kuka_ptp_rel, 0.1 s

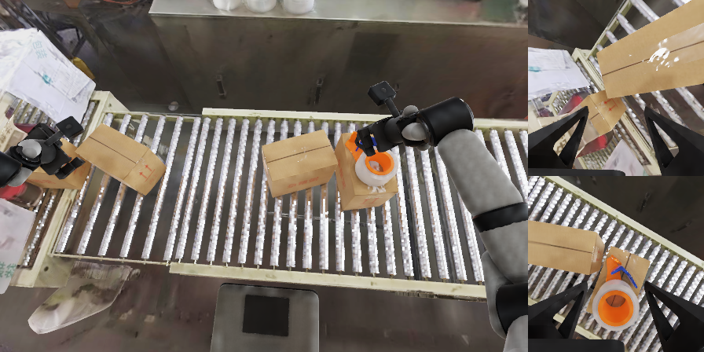R joints -43 44 -33 -85 37 61 -25, 570 -273 259, 39 21 -90, 49 -87 1, 88. L joints -46 65 -52 -65 20 18 -31, 508 542 230, 48 13 -87, -60 -67 -43, 86. Camera 200 -41 848, 39 6 -92, 6 -100 -4

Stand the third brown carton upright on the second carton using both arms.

R: GRIP(89.6)
L: PTP_REL {A1 0.62, A2 -2.88, A3 3.01, A4 5.02, A5 -4.74, A6 -2.66, A7 -0.58}
L: GRIP(85.7)
